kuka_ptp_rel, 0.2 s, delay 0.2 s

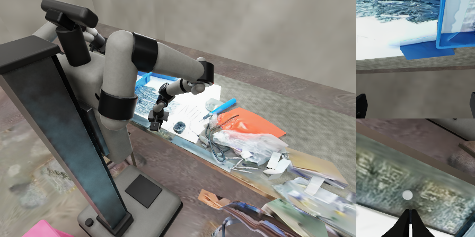R joints -63 22 -101 -93 -60 -29 -45, 275 -14 14, 0 0 -100, -44 90 0, 2. L joints 51 78 114 -141 18 -68 -87, 276 249 362, 57 1 -82, 1 100 2, 89. Camera -274 -513 775, 60 41 -69, 57 -82 0

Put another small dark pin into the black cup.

R: PTP_REL {A1 -2.68, A2 2.42, A3 0.16, A4 -1.50, A5 0.51, A6 -1.63, A7 0.90}
R: GRIP(0.0)
